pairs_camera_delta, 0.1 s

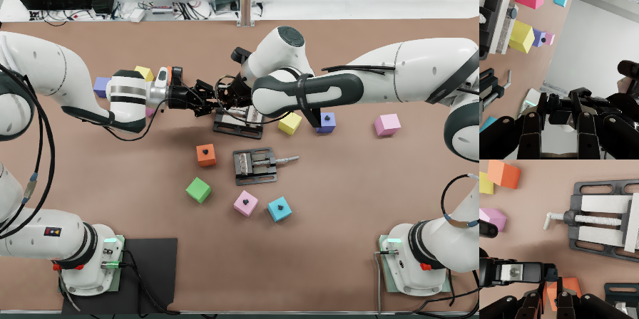R -44 -178 964, -47 31 83, 88 26 40, 15. L -59 -194 974, 99 6 13, 14 -65 -75, 31. Camera 1035, -1 -36 -93

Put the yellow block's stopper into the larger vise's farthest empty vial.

R: grip=+1 | L: position x=+9 y=-4 z=+11 rotation rx=+0.0 ry=-1.0 rz=+0.0 grip=-1
